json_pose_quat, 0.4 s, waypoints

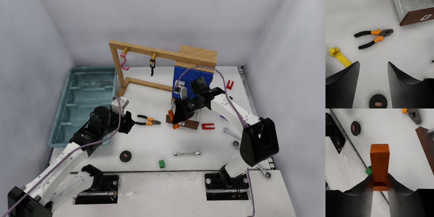R 251 -67 167, 1 76 -65, 58 -53 -62, 22. L 244 149 185, 71 -51 -49, -52 -84 13, 48. Camera -167 10 942, 53 -2 -85, -2 -100 1
{"right": {"position": [0.251, -0.067, 0.167], "rotation": [0.399, -0.865, -0.274, -0.131], "gripper": 0.022}, "left": {"position": [0.244, 0.149, 0.185], "rotation": [0.191, 0.837, -0.204, 0.470], "gripper": 0.048}}

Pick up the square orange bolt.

{"right": {"position": [0.253, -0.070, 0.201], "rotation": [0.470, -0.844, -0.200, -0.165], "gripper": 0.000}, "left": {"position": [0.237, 0.093, 0.203], "rotation": [0.205, 0.803, -0.121, 0.546], "gripper": 0.049}}
